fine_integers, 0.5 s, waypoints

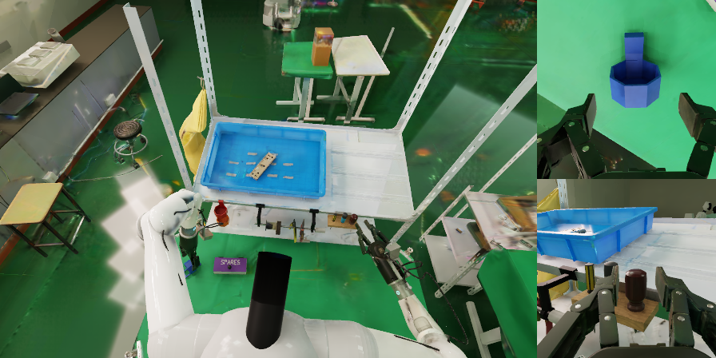R 477 -380 325, 90 41 14, 41 -91 4, 37. L 385 349 76, -14 14 -98, -71 -70 0, 81. Camera -117 1 1281, 65 1 -76, 4 -100 3
47748,-37964,32466,-18298,-4362,-21321,3744,38473,34870,7574,-28151,11802,2803,8069

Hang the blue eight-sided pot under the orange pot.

47755,-37966,32443,-18303,-4362,-21320,3826,38181,35262,3454,-28146,11782,2817,8197
